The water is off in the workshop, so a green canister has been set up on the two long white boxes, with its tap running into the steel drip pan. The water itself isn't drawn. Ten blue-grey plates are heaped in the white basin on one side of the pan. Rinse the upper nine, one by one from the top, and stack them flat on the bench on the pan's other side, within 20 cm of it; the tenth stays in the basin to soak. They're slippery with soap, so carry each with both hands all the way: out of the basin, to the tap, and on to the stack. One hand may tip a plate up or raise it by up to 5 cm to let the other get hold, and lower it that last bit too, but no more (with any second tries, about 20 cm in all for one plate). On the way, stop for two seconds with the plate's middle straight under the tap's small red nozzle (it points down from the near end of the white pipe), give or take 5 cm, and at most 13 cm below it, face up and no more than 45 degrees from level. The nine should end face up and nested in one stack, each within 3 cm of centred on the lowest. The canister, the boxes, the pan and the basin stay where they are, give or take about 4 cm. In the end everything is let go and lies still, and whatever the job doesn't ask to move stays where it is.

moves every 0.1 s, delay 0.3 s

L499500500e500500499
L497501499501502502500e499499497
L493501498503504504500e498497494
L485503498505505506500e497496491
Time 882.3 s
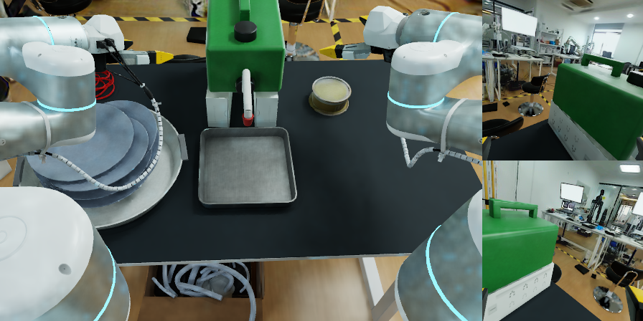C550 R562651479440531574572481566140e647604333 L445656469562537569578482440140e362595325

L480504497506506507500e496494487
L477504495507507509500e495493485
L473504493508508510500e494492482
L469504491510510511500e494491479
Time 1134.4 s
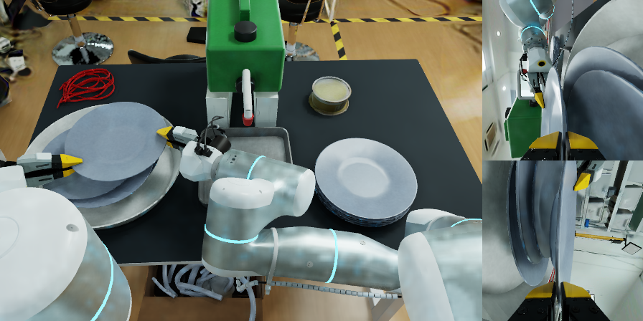C550 R450685422414520547477403500005e592679338 L408686401589521541482598489003e359600260

R509498498 L511499497
R510499498499500501497 L512499497499500501497
R512499498498500502497 L514499497
R515499498 L517498496498500501497
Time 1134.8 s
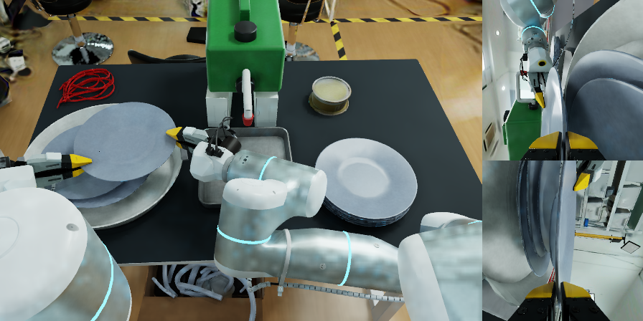C550 R456685422414520547478402501005e598678335 L413686400589522541481598488003e359600260

R514499498 L516499496
R514499498499500502497 L516499496499500501497
R515499498 L517499497
R515499498499500502497 L517499497498500501497
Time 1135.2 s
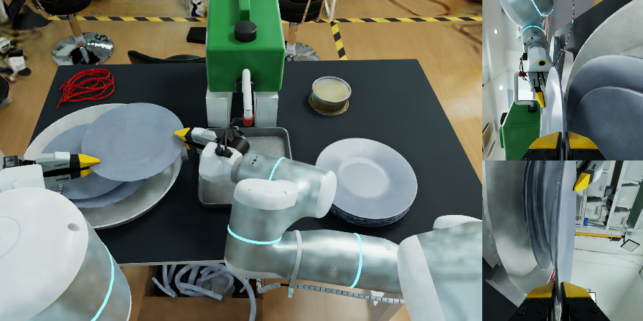C550 R461685421414519546479402502004e603676333 L418685400588524541480597486003e360599259

R515499498499500502497 L517499497
R509499499 L511499497
R509499499 L511500497
R512499499 L513500497
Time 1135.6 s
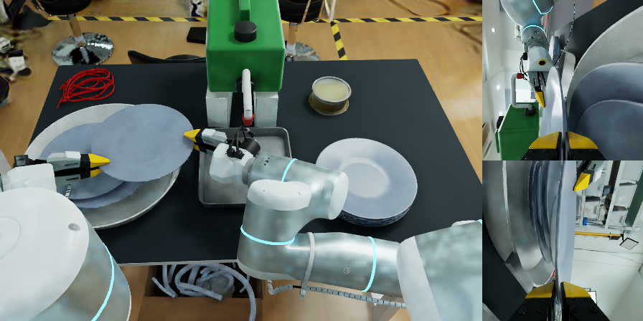C550 R467685421413519546481402504004e608675329 L424685399588526541479597485003e360599259

R516499499499500501497 L517500497499500500497
R516499499 L518500497
R515499499 L518500497
R515500499 L517500497499500501497
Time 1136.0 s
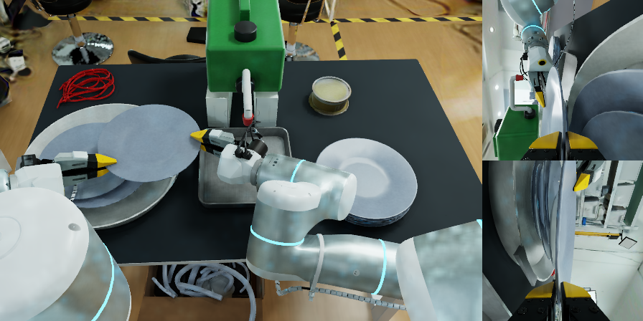C550 R471686420413518546482402504004e612673326 L428685399587527541478596484003e360599259

R516499499 L518500497
R516499499499500501497 L518499497
R510499500 L513500497
R510499500 L512501497
